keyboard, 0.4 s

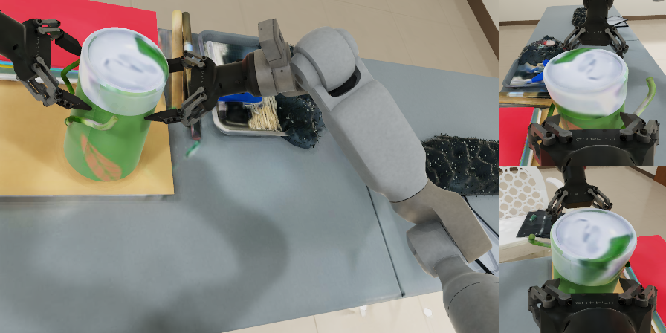R 64 577 430, -80 60 -3, -2 1 100, 94. L -27 571 421, 78 60 15, 19 0 -98, 94. Camera 811, 35 81 47, 92 -40 0

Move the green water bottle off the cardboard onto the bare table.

R> d43 s22 e1 x11 L> d41 s19 e1 x10
